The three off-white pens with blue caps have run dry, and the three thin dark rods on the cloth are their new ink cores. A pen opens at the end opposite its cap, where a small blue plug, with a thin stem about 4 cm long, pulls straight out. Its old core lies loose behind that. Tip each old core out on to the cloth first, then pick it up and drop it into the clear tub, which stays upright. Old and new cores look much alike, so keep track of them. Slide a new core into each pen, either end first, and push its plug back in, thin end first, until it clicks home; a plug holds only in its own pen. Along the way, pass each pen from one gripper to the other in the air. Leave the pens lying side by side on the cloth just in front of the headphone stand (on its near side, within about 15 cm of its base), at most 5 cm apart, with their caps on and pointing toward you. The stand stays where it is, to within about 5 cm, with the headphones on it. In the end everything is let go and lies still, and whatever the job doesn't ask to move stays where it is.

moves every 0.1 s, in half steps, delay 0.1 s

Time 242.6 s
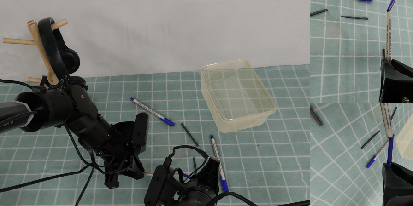C554 R523635296523580556536439571006 L491636302548585478493479402008

R493500501
R492500500
R492500500
R491500497
R493500496
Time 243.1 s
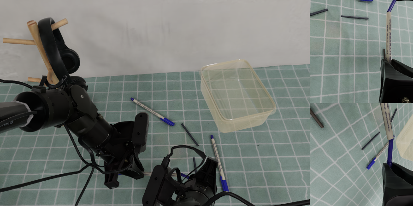C554 R522635296523580556537440571006 L491636303548585478493479402008

R493500493500496503495
R494500494
R494500492
R496500493
R496500493
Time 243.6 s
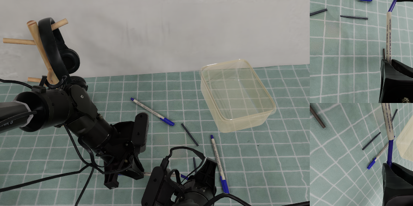C554 R522635296523579556536439571006 L491636302548585478493479403008

R496500493500500503495
R494502492501504504495
R496500499500492506495
R497500506499478504495
R497502511500466503495
R497500517500458503495
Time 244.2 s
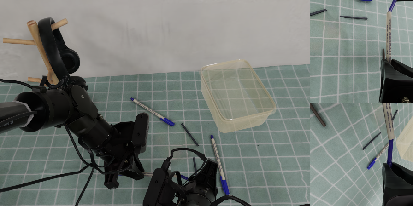C554 R522635296520579557534439572006 L491636302548585478492479403008

R493500518500456503495
R492502517497456503495
R492500511497468503495
R487500510499470504495
R486500511500468503495
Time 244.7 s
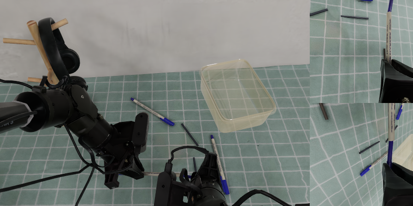C554 R523635299506580560515440578006 L491637303548585479493479402008

R489500509500472503495
R490500504499480501495
R494498500499490501495
R497498497499494501495
R497500497499496504495
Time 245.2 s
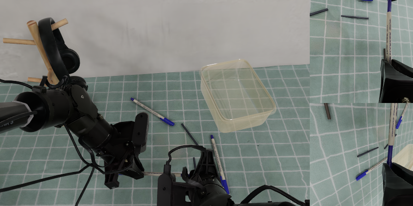C554 R521636300499580561506440579006 L491637303548585479493479402008

hold
hold
hold
hold
hold
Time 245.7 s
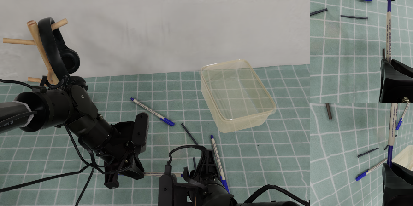C554 R521635300497580560505440580006 L491636302548585478493479402008

hold
R489498503500498500495
R477498506
R466498506
R459500505
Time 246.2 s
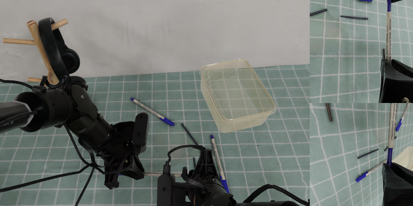C554 R520635300496580560505440580006 L491636302548585478493479402008

R472500503
R487500502
R493500501500502497514
R493500501500500497511
R494500500501500499507
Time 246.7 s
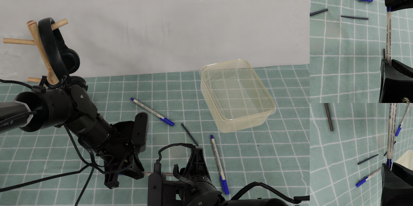C554 R516635301495580560505440580013 L491636303548585478493479402008

hold
hold
hold
R531504505502492510500
R558508506502482521500
